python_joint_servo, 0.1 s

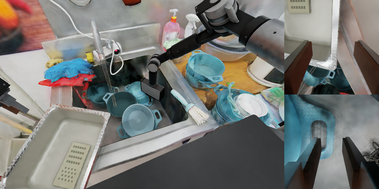R joints -2 89 -48 -62 118 50 110, 577 -278 31, -5 -2 -100, -86 -51 5, 21. L joints -9 63 -18 -98 -117 96 133, 481 254 401, -20 -29 -94, 49 80 -35, 41. Torso joints 476. Base. Head -22 53. Camera 130 -22 772, 56 -23 -79, -37 -93 1
right.servo_j([-0.032, 1.548, -0.842, -1.081, 2.052, 0.881, 1.914])
right.gripper.move(0.021)
left.servo_j([-0.155, 1.106, -0.306, -1.715, -2.046, 1.676, 2.330])
left.gripper.move(0.041)
torso.move(0.476)
base.move(0.000, 0.000, 0.000)
head.move(-0.383, 0.924)

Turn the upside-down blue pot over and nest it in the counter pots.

right.servo_j([-0.031, 1.545, -0.851, -1.080, 2.064, 0.873, 1.991])
right.gripper.move(0.020)
left.gripper.move(0.040)
head.move(-0.381, 0.922)
